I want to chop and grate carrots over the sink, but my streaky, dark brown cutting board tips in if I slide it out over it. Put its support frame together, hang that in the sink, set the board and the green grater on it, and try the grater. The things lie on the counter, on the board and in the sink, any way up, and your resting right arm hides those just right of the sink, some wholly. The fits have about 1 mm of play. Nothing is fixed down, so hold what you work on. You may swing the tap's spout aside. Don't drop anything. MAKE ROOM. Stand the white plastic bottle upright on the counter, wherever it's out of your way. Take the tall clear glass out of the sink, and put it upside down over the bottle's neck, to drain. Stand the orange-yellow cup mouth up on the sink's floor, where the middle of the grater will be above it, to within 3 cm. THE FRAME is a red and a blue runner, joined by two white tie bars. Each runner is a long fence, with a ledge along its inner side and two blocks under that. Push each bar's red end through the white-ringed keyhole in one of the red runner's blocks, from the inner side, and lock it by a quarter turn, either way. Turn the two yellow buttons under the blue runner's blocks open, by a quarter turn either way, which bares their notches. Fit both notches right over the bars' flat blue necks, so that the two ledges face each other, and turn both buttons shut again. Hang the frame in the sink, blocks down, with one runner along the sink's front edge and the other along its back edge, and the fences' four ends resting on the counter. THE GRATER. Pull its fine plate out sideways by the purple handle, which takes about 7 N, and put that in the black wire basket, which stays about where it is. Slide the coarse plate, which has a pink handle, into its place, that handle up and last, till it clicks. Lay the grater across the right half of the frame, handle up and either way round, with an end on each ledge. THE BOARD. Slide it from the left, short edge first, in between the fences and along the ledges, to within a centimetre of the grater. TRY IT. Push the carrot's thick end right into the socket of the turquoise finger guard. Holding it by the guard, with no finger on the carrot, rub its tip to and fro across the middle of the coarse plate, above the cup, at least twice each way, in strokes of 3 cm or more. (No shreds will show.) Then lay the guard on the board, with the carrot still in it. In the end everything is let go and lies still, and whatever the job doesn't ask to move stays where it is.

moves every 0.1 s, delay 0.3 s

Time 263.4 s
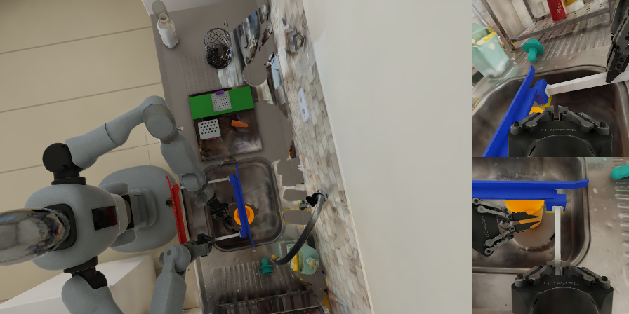C585 R479863190540591506520497402010e441741113 L499866206552550430415538464010e434757311

L488495519513515499508
L487496519513515498511
L488496519513515497507e492480501
L488496519513515498505e492482501
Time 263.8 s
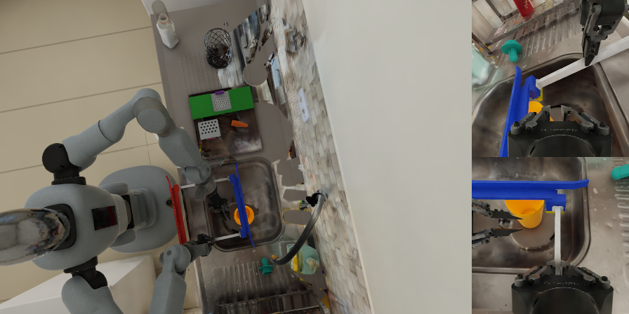C585 R479863190540591506520497402010e441741113 L493864213538561431411544491021e431747314

L488495519512515498500
L490494519513515498500
L488496519513515498500
L489495519513515498500e494485497
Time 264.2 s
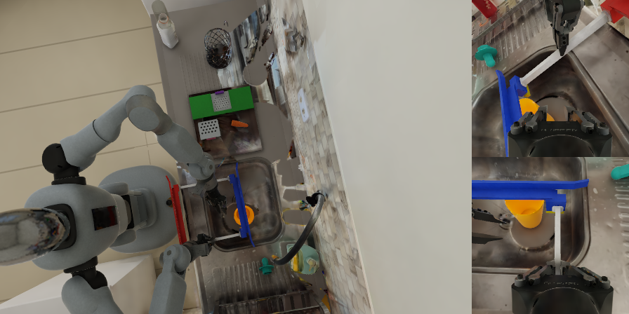C585 R479863190540591506520497402010e441741113 L487863220525573436413546519030e428738313

L488496520513515498500e493488499
L489494518513515498500
L489494518513515498500
L488495518513515498500e495488496
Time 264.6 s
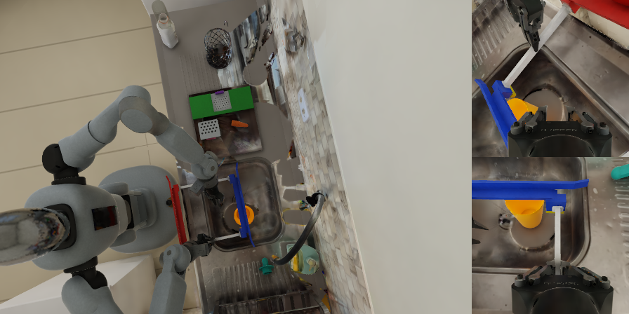C585 R479863190540591506520497402010e441741113 L482861228514583446422543546030e425730310

L488496520513515498500e494492500
L487495518512515498500
L486494518512515499500
L485495518513515499500
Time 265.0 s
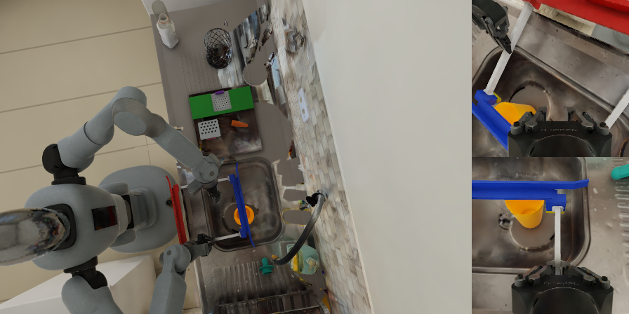C585 R479863190540591506520497402010e441741113 L478859236507592461436534568030e423725307

L486496519514515498500e496495501
L485496518513515499500e497499506
L486497513510513499500
L490498511507510499500
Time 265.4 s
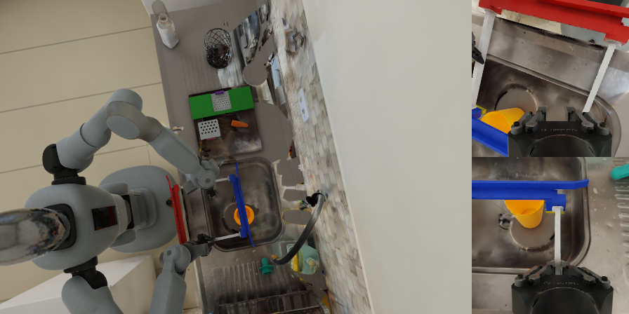C585 R479863190540591506520497402010e441741113 L473857243503597477453522586030e421720304

L491498509506508500500e499501504
L492499510506507500500e500505508
L493499506505506500500
L493499505504505500500
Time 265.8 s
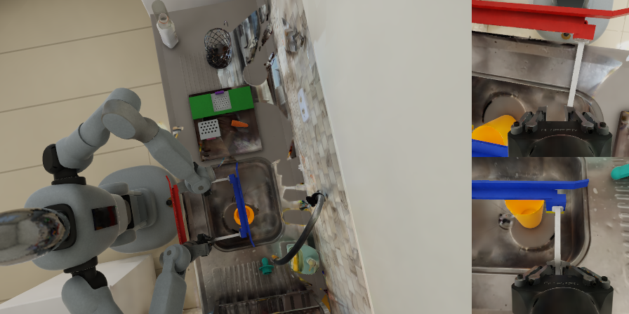C585 R479863190540591506520497402010e441741113 L470855249502599490469510594030e420719304

L494499506504505500500e500504506
L496500504503503500500e501507510
L495501503502502500500
L495500505503504500500
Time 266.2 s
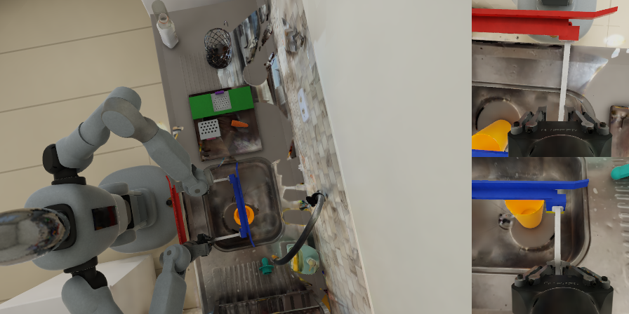C585 R479863190540591506520497402010e441741113 L468855251502600496476504597030e420719306

L495499505503504500500
L497499503e500503505
L497500502e501505505
L498501501
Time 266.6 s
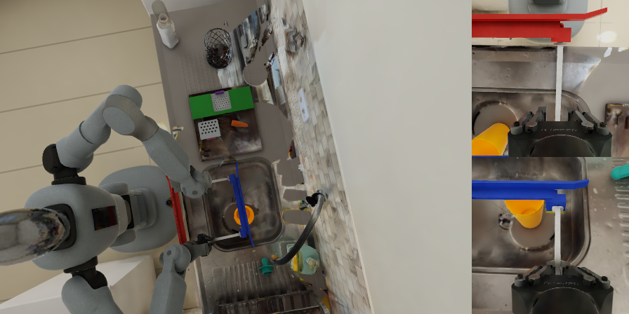C585 R479863190540591506520497402010e441741113 L467854253502600499480501598030e420721308

L498501501
L499501501
L499501501
hold
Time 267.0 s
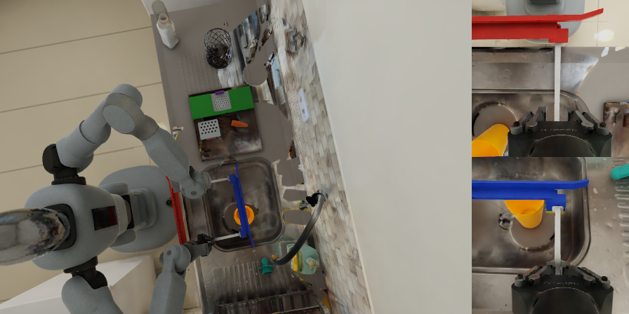C585 R479863190540591506520497402010e441741113 L466854253502600501482500598030e420722309

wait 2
L500504501
L500508501
L500513501
L500514501e507514506
L500512501501500499500e506515507
L501508499
L500506498
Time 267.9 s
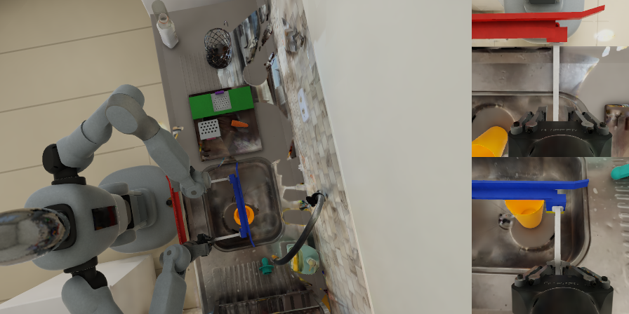C585 R479863190540591506520497402010e441741113 L466858254502600501482499598030e421724309

L500507499
L501507499e503510505
L501505500e503510506
L501503499
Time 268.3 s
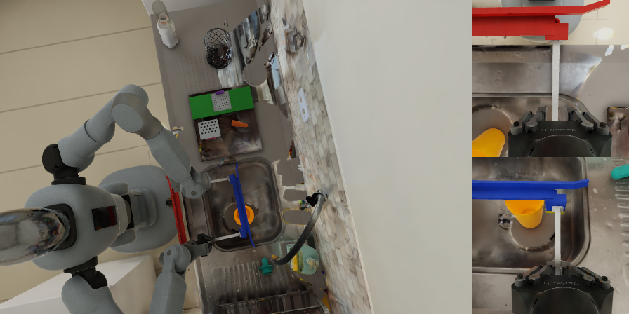C585 R479863190540591506520497402010e441741113 L466861254503600502482499598030e423728311

L503503499
L502503500
L502501500500500500470
L502500500500500500470
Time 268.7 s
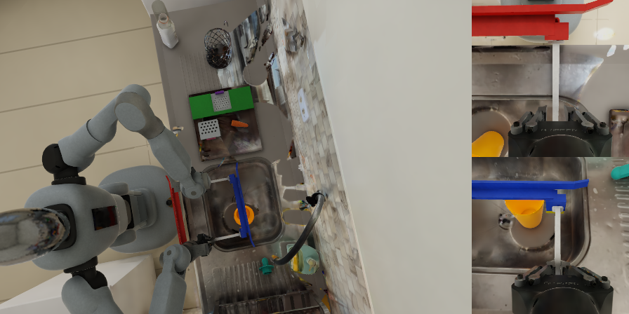C585 R479863190540591506520497402010e441741113 L465864254503600502482499598030e424730312

L502500500500500500480e500503503
L501500499499500500492
L501500499499500500492
L500500499500500500492
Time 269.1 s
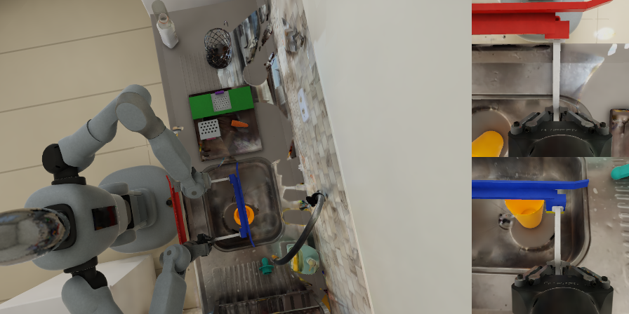C585 R479863190540591506520497402010e441741113 L466864254503600502482499598010e425731312

hold
hold
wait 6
R503497500501500499491 L502496500500500499492
R504493500501500498491 L503493500500500497492
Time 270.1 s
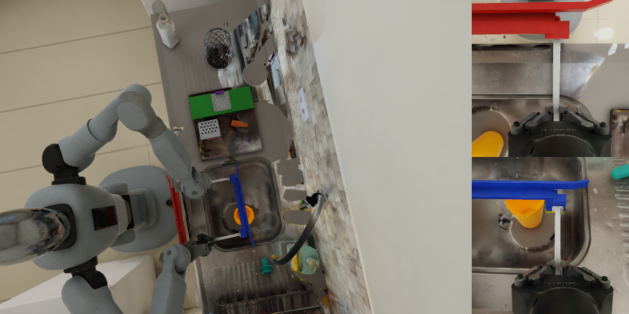C585 R479863190540591506520497402010e441741113 L466864254503600502482499598010e425731312

R506485501501500496491 L505486501500500496492
R508478502501500495491 L507480502501500496492
R512480504502499496491 L514482505501499496492
R517484505502499497491 L519485505501499496492e496499505
R527490508502500496491 L527492508501500496492e501506504
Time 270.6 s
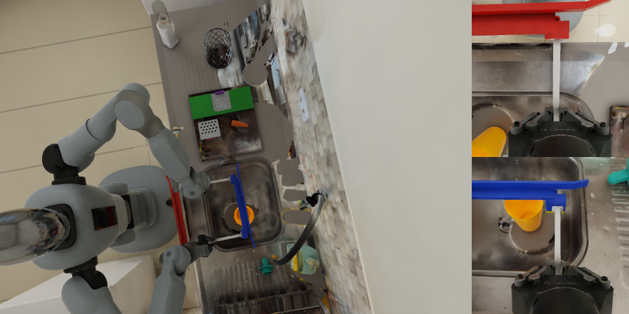C585 R480860190543590506520497402010e439741112 L467861254506600502482500598010e423730313

R537493509502500496491 L535496508501500496492
R539496509501500496491 L538499510501499496492
R540497508501500496491 L540498509501499496492
R539497509502500496491 L539498510501499496492
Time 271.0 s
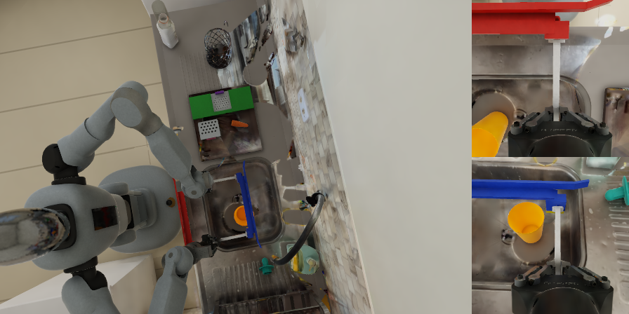C585 R487856192546588508521498402010e438739111 L475857256511599503482499598010e423730314

R539497509502500496491 L539498510501500496492e507513500
R536500509 L536501509e508516500
R533504508 L532504508
R525512506 L525512507
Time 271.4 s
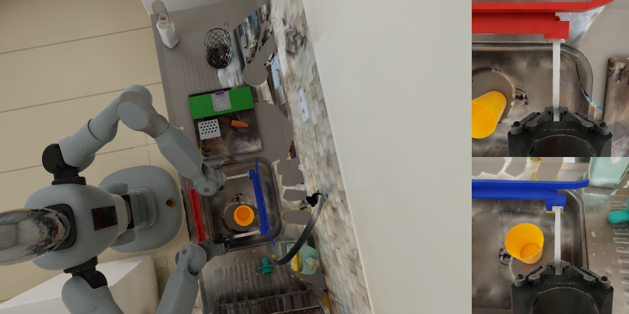C585 R502855195550586510521499402010e442740116 L489857259516599504482499598010e425733312

R518516504 L518517504
R509513503 L508514503
R506510502 L506511502e504513503
R506510501 L506510502e503514505
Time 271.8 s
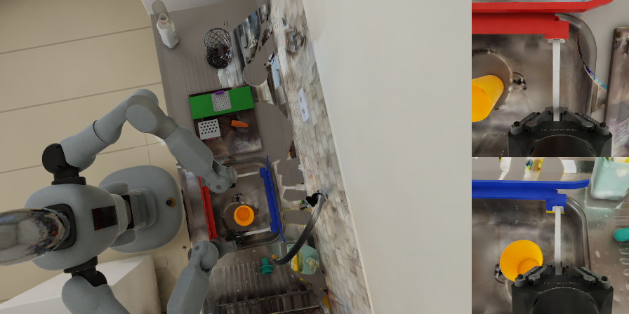C585 R512859197551585511521499402010e446742120 L500860261517598504482499598010e429739311

R505511502 L504511501
R504507502 L503505502
R504504501 L504503502
R503504501 L503504501
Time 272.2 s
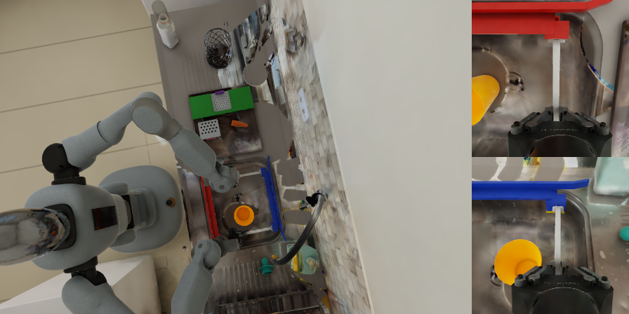C585 R514864197551585510521499402010e449745122 L502866261517598504482499598010e431744311

R503504501 L502506501
R503504501 L502505502e501509504
R503502501 L502503502e500509505
R502502502 L502503501
